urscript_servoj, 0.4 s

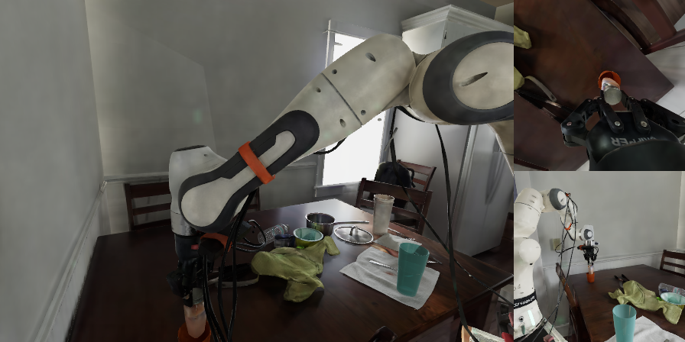R joints 21 29 0 -102 1 131 10, 613 232 175, -1 -1 -100, -19 98 0, 42. Camera 200 552 586, 59 -78 -21, -79 -61 3
servoj([0.3661, 0.5034, -0.0066, -1.7764, 0.0101, 2.2854, 0.1743])
rq_move(133)

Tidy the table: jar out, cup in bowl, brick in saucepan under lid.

servoj([0.3668, 0.4536, -0.0057, -1.7871, 0.0088, 2.2575, 0.1732])
rq_move(249)
